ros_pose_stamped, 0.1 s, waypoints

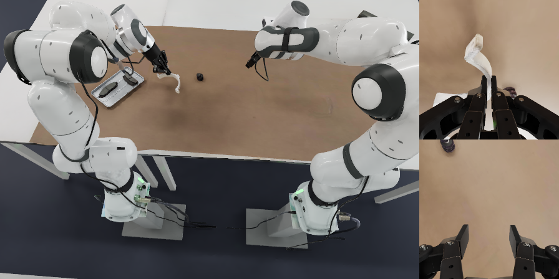R 540 -113 152, 20 32 -93, 86 -50 1, 52. L 517 275 79, -3 -43 -90, 99 -11 2, 7. Camera -285 29 969, 45 2 -89, 6 -100 1
right_pose: {position: {x: 0.5396, y: -0.1127, z: 0.1523}, orientation: {x: -0.850, y: -0.489, z: -0.171, w: 0.090}}
right_gripper: {position: 0.0522}
left_pose: {position: {x: 0.5170, y: 0.2753, z: 0.0790}, orientation: {x: 0.727, y: 0.651, z: -0.157, w: 0.152}}
left_gripper: {position: 0.0072}

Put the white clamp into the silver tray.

right_pose: {position: {x: 0.5322, y: -0.1532, z: 0.1723}, orientation: {x: -0.854, y: -0.484, z: -0.167, w: 0.094}}
right_gripper: {position: 0.0685}
left_pose: {position: {x: 0.5012, y: 0.3645, z: 0.0790}, orientation: {x: 0.843, y: 0.496, z: -0.179, w: 0.107}}
left_gripper: {position: 0.0000}
